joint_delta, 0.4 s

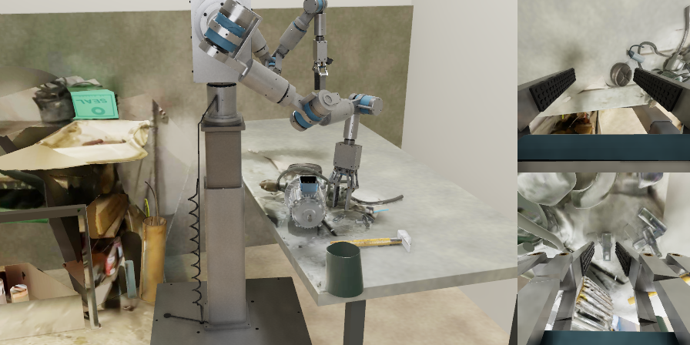R joints 147 -97 -141 -43 37 98 -10, 392 -121 47, -10 -10 -99, 74 -68 -1, 37. L joints -123 -80 108 -117 -31 140 -37, 411 401 324, 3 -2 -100, 2 -100 2, 93. Torso joints 193. Base. Camera -79 -1976 857, 9 93 -34, 100 -10 0

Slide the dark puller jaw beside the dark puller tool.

R497493489549498453474502 B500500500
